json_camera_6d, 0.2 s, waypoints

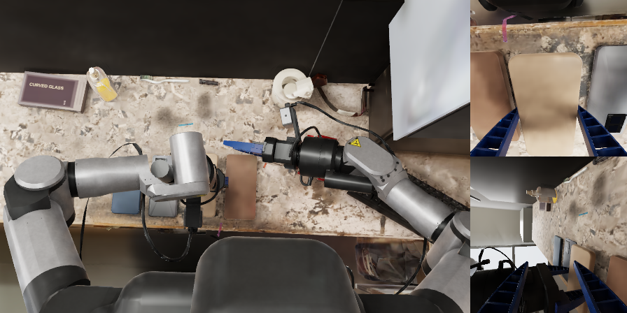R -3 -22 1045, -93 -16 33, 32 12 94, 64. L -84 71 1135, 1 19 98, -100 -4 1, 75. Camera 1164, 0 -19 -98
{"right": {"position": [-0.003, -0.022, 1.045], "rotation": [0.189, -0.980, 0.063, 0.316, 0.121, 0.941], "gripper": 0.064}, "left": {"position": [-0.084, 0.071, 1.135], "rotation": [-0.038, 0.980, -0.193, -0.999, -0.036, 0.013], "gripper": 0.075}}

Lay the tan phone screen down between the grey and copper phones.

{"right": {"position": [-0.003, -0.022, 1.046], "rotation": [0.188, -0.980, 0.063, 0.316, 0.121, 0.941], "gripper": 0.064}, "left": {"position": [-0.085, 0.072, 1.140], "rotation": [-0.039, 0.980, -0.193, -0.999, -0.038, 0.012], "gripper": 0.055}}
